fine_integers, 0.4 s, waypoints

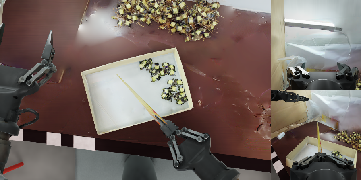R 248 -39 132, 63 61 -49, 68 -74 -4, 2. L 416 207 228, 95 -16 -25, -16 -99 0, 89. Camera 285 8 708, 4 0 -100, -1 -100 0
24776,-3891,13240,-22569,-8474,-12956,218,41601,20697,22766,24041,-1897,18516,8940

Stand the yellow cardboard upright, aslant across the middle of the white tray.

26929,-2572,13207,-22614,-9875,-12723,0,41601,20697,22766,24041,-1897,18516,8940
